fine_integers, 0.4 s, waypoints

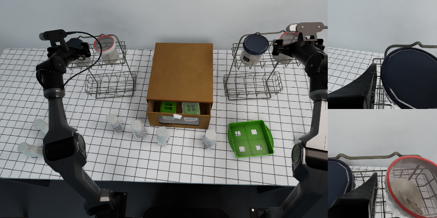R 587 -343 328, 87 3 -49, 3 -100 0, 99. L 544 475 334, 86 17 -49, 20 -98 0, 99. Camera 1 7 915, 44 12 -89, 10 -99 -9
58669,-34265,32792,-27015,-426,-15718,9889,54402,47466,33444,-26092,-2602,-15344,9879

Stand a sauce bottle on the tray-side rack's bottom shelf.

54086,-34046,36160,-27081,-545,-15619,9980,52208,47023,34865,-26263,-2587,-15117,9980
